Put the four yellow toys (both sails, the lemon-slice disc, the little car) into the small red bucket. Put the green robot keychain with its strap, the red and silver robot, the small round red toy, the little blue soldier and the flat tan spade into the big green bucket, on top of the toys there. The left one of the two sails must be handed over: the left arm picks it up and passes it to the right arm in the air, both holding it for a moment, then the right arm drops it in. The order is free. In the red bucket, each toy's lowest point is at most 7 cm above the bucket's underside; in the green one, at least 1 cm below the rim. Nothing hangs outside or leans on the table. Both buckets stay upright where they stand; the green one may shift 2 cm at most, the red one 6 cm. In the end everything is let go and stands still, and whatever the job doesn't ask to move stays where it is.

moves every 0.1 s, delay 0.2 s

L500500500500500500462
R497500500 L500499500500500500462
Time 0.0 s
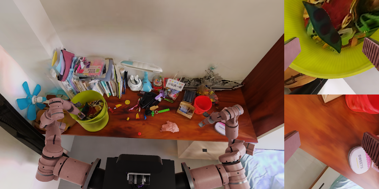C558 R616789372502595531580479557082e643760321 L395767379503596529572519433082e357739346

R497500500 L499499500500500500471e488491496
L499500500500500500491e488492496
L498500500
hold
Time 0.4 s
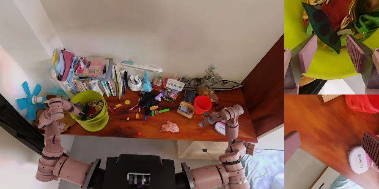C558 R616789372502595531580479557082e644760321 L395767379503595530572519433043e356738346

hold
hold
hold
L512498503500502498500e504497504
L541491510499508494500e517491516
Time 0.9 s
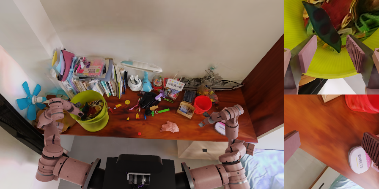C558 R616789372502595531580479557082e644760321 L395767379503596529572519433043e355737346

L571482514499513492500e531481529
L585475512500516492500e540473533
L578474506500515494500e538471528
L552481502500510497500e526478517
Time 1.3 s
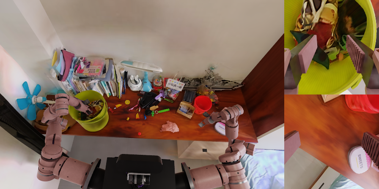C558 R616789372502595531580479557082e644760321 L416762382514595527564512424043e363732353

L520492500500504499500e510490507
L504499500
hold
hold
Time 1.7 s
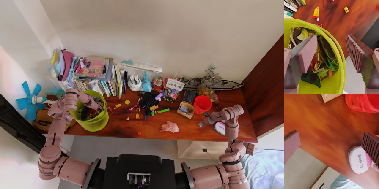C558 R616789372502595531580479557082e644760321 L433756383521595524554509417043e374724359

hold
L508506499499501499500e503503501
L531523498494502498500e515511503
L557546494488502497500e531520504
L577567487485503498500e543528503
L586582479486504499500e552532499
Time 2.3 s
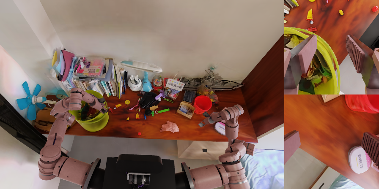C558 R616789372502595531580479557082e644760321 L443763382524595518554502416043e379728359

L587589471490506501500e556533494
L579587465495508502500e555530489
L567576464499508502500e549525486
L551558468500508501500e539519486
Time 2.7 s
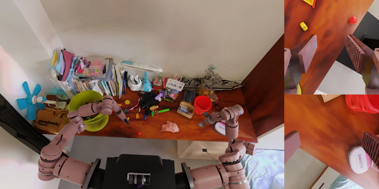C558 R616789372502595531580479557082e644760321 L478797371525597501548488413043e399740358

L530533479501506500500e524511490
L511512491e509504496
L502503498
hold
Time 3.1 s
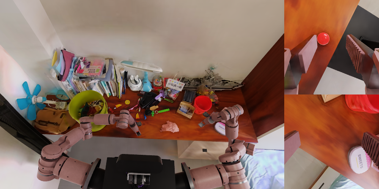C558 R616789372502595531580479557082e644760321 L496817360524597498539488409043e413747352

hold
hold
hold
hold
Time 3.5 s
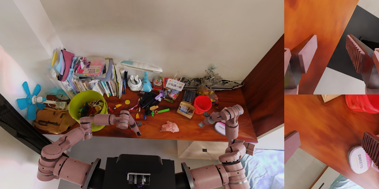C558 R616789372502595531580479557082e644760321 L496817359524597498539488409043e413747352

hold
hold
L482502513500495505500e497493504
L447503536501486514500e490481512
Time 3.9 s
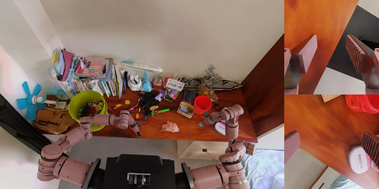C558 R616789372502595531580479557082e644760321 L496817359524597498539488409043e413747352

L441501541502484515500e488479513
L470499522501492507500e494489506
L494499505
hold
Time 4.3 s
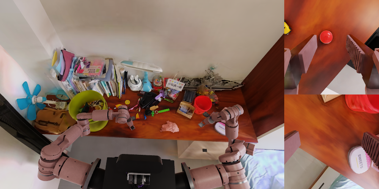C558 R616789372502595531580479557082e644760321 L480819372510599503554497416043e410742356

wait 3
L501510501e501504498
L501530503e503512494
L499535502e503514493
L499518499e502508496
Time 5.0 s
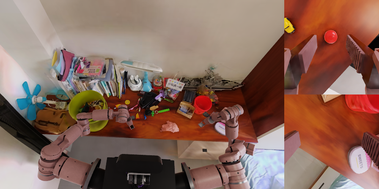C558 R616789372502595531580479557082e644760321 L479820373509600503556498417043e409741356

L499504499
hold
hold
hold
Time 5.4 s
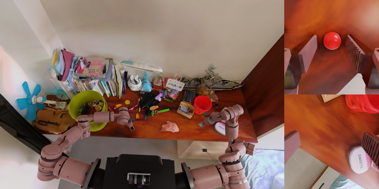C558 R616789372502595531580479557082e644760321 L479829374508600503556498417043e410745354

L500500500500500500460
L500500500500500500460
L500500500500500500468
L500500500500500500478
L500500500500500500479
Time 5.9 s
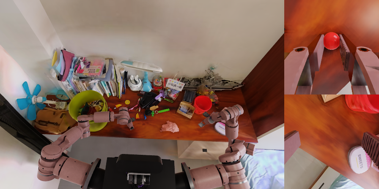C558 R616789372502595531580479557082e644760321 L479829374508600503556498417022e410745354

L500500500500500500478
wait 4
L497492504e498497502
L489471512500497499490e490491506
L478444521500495498490e480484510
L465421529501495496490e471478512
L454405532504496495490e465473512
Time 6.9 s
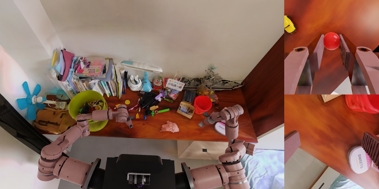C558 R616789372502595531580479557082e644760321 L476820377509600503557497418022e407742356

L445398529508496495490e463470510
L440401523511497496490e464470506
L441413517512498497490e469473503
L451434510511499499490e476479501
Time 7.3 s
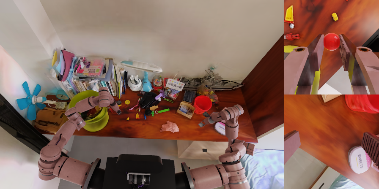C558 R616789372502595531580479557082e644760321 L455781389515598510562499421022e393732360

L469461505507499500490e486487500
L489485502503500499490e494495500
L498497501
hold
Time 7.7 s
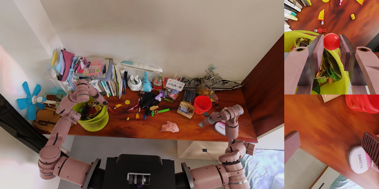C558 R616789372502595531580479557082e644760321 L439757393516596523563507423022e385724362

hold
hold
L472508494494497507490e489495499
L421518479483492517490e468487495
L412515475481490518490e463485492
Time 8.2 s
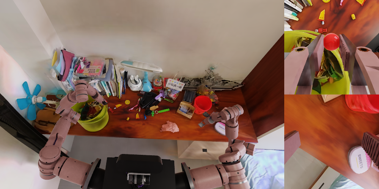C558 R616789372502595531580479557082e644760321 L436758393515597521563507423022e383724361

L456505487491495509490e481492495
L491501497
hold
hold
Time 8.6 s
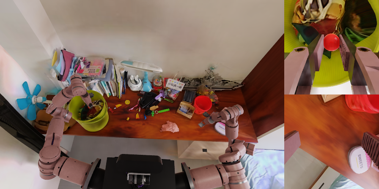C558 R616789372502595531580479557082e644760321 L410762387495600504569507428022e373719360

hold
L501506500498498501490e500499500
L502523500493494504490e502498502
L498542500489489508490e505497503
L490554499488486511490e506497504
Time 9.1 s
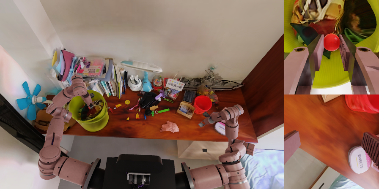C558 R616789372502595531580479557082e644760321 L411765387493600502570506429022e373719360

L480557500490484513490e507497504
L474548501493486513490e507498503
L479530501496491510490e505499502
L491512500499496504490e503499501
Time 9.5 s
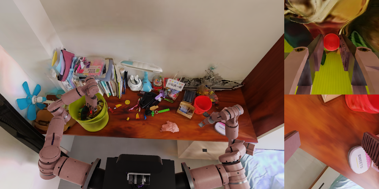C558 R616789372502595531580479557082e644760321 L406787387479596484582509444022e376718361

L499502500
hold
hold
hold
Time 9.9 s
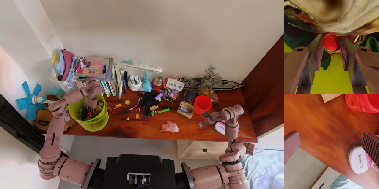C558 R616789372502595531580479557082e644760321 L403792388474595481585513449022e377718362

R500500500500500500473 L499500500500500500540
R500500500500500500473 L500500500500500500540
R500500500500500500481 L500500500500500500538
Re507495500 L500500500500500500519e503508499
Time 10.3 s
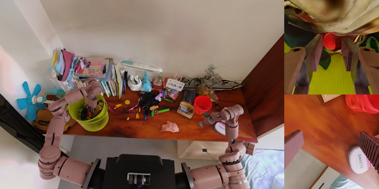C558 R616789372502595531580479557066e644760321 L403792388474595481585513449036e377718362

Re507495500 Le503508499
hold
hold
hold
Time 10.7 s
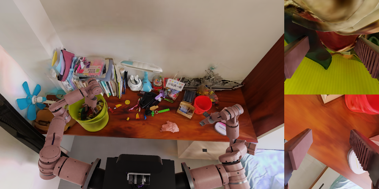C558 R616789373502595532580479557054e645759321 L402792388474595481585514449064e377719362

hold
hold
R495501502500501502500e498500501
R481504508499503506500e491503504
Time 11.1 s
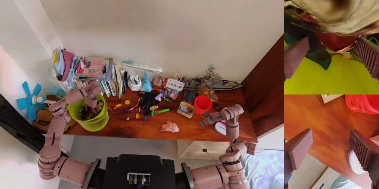C558 R615789373502595532580479557054e644759322 L402792388474595482585513449064e377719362

R462508516497506511500e481505508
R443512521495508516500e472506511
R428515524494510518500e465506512
R417518523492511517500e458505514
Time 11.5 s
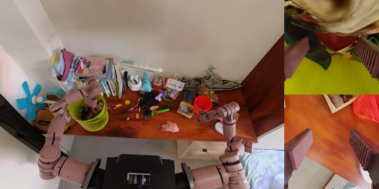C558 R604792378493595529586491551054e639760324 L402792388474595482585513449064e377720362

R408521520491510515500e452501515
R403523514491509512500e449498514
R402525507492508508500e448494513
R407526502495507504500e449489511
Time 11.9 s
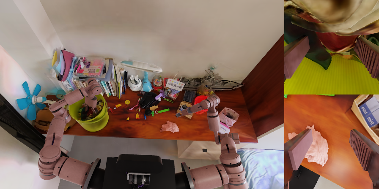C558 R569801389474594522592517535054e622761330 L402792388474595482585513449064e377720362

R416525497498506500500e452486509
R429522495501504498500e455484507
R442519495503503497500e461485504
R456515497504502496500e468485503
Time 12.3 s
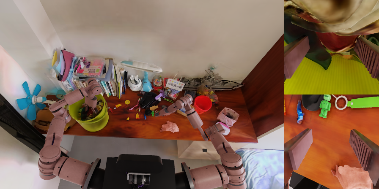C558 R532812392472594520594524523054e602757335 L402792388474595482585513449064e377720362

R469510499504501497500e476488502
R483505500503500498500e487493500
R494502499e495498500
hold
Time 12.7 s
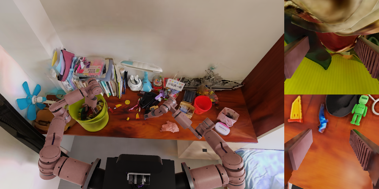C558 R516818392477594526596518521054e590752337 L402792388474595482585513449064e377720362

hold
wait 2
R493502499501500500500e495498500
R475506497505501498500e480490499
R459507497510501496500e464481497
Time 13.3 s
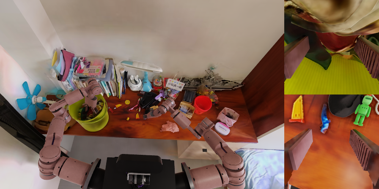C558 R515818392477594526596517521054e588752337 L402792388474595482585513449064e377720362

R453503500515499495500e457476494
R460497505517498496500e462477492
R474494505512498498500e475484494
R489497502505498499500e490493497
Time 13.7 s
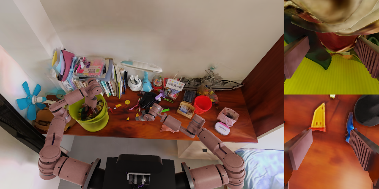C558 R499821393483589542597508522054e575745336 L402792388474595482585513449064e377720362

R498499501
hold
hold
hold
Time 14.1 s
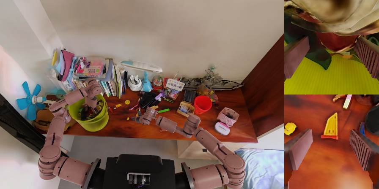C558 R494819394484586548597505524054e569741335 L402792388474595482585513449064e377720362

R498505502e495500497
R495517506500501500500e488500491
R496527507e483500487
R497523503e486500489
R499511500e493500494
R500502499
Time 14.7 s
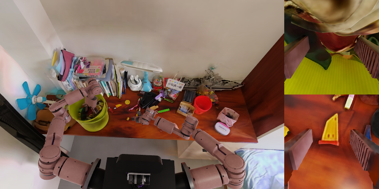C558 R493826397484586549597504524054e566741332 L402792388474595482585513449064e377720362

hold
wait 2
R500501499500501500495
R501500498500501500495
R500500497500500500491
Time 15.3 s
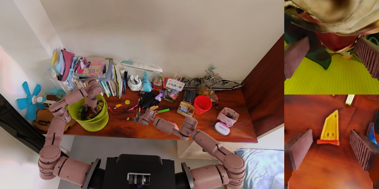C558 R493828397484586549597504524054e565741331 L402792388474595482585513449064e377720362

R500500498500500500491
R501500499500500500491
R500500500500500500491
R500501501500501500491
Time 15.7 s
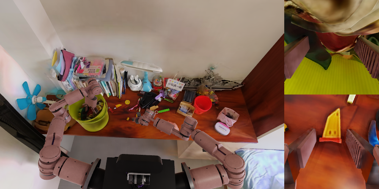C558 R492828396484586549597504524044e565742331 L402792388474595482585513449064e377720362

R500500500500501500491
R500499500500500500491
R500499500500500500495
R501500501500500500495
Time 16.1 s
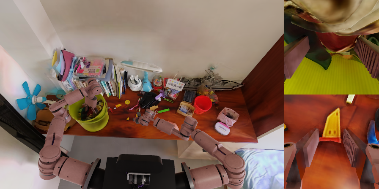C558 R493828396485586549597504523036e565742331 L402792388474595482585513449064e377720362

R500500500500500500495
R500500500500500500505
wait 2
R503496505500502501500e503499503
R511485517498506504500e515497513
R523469531497510508500e531494525
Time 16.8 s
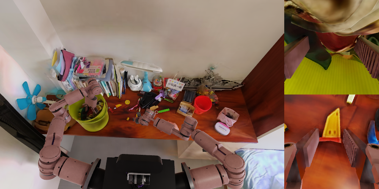C558 R493828396485586549597504523036e566741332 L402792388474595482585513449064e377720362

R534454540497513511500e546490533
R542444541497513513500e555485534
R547438535497511512500e561481531
R550438525498509510500e560478525
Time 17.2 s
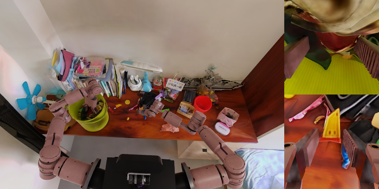C558 R504814407480586548598518507036e580738341 L402792388474595482585513449064e377720362

R546444514499507508500e555478517
R538457506499504505500e544481511
R524474502499502503500e527488505
R511490501e512495502
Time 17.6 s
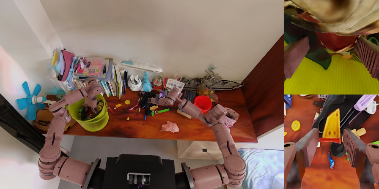C558 R522790414474584548595532495036e602730349 L402792388474595482585513449064e377720362

R503498500
hold
hold
hold
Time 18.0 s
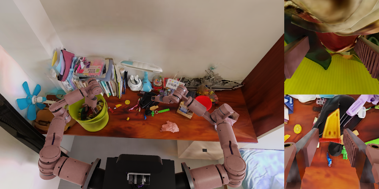C558 R527785415473584548594534493036e609727350 L402792388474595482585513449064e377720362

R516502507498504499500e505499500
R559507521491515498500e520495501
R610510531483528498500e538490500
R645505525477537500500e551486497
R654496507475541504500e557482493
